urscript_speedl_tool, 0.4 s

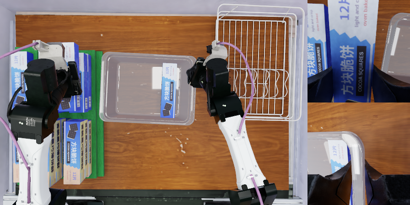R 138 867 99, -26 75 61, 93 36 -5, 17. L -264 748 61, -4 83 56, 100 3 4, 52. Camera 971, 0 100 -2, 100 0 0

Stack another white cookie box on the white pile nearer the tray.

speedl(in_tool([0.000, 0.000, 0.000, 0.00, 0.00, 0.00]), a=5) # right
rq_move(255) # right
speedl(in_tool([-0.024, 0.000, 0.022, 0.00, -0.02, 0.01]), a=5) # left
rq_move(223) # left
